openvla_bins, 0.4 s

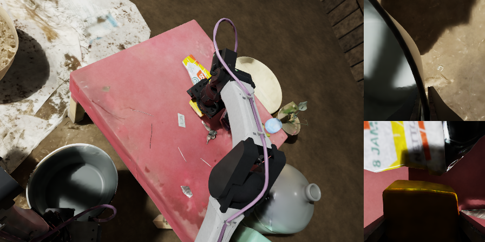R 64 -58 822, -19 18 97, 63 78 -2, 61. L -301 280 659, -10 25 96, -2 97 -25, 5. Camera 698, 41 -34 -85

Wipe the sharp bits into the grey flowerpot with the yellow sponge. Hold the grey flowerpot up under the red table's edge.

128 128 128 128 128 128 144 106 131 167 116 132 142 0
